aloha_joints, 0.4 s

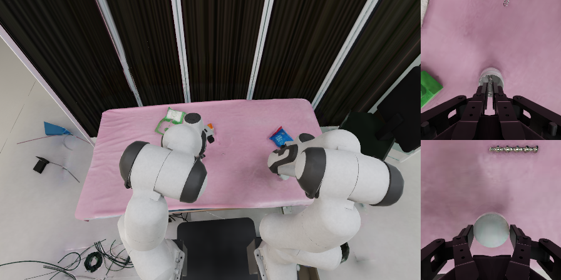R joints -27 2 10 -160 -1 162 -60, 362 -358 72, 0 0 -100, -1 -100 0, 51. L joints -55 17 35 -138 -21 151 11, 473 94 89, 2 -1 -100, -85 -52 -1, 7. Camera -115 37 1153, 54 -1 -84, -3 -100 -1
[-0.969, 0.294, 0.615, -2.410, -0.370, 2.640, 0.183, 0.08, -0.466, 0.040, 0.171, -2.796, -0.015, 2.834, -1.053, 0.60]

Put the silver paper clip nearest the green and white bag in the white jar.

[-0.937, 0.314, 0.581, -2.429, -0.399, 2.668, 0.196, 0.00, -0.466, 0.040, 0.171, -2.796, -0.015, 2.834, -1.053, 0.13]
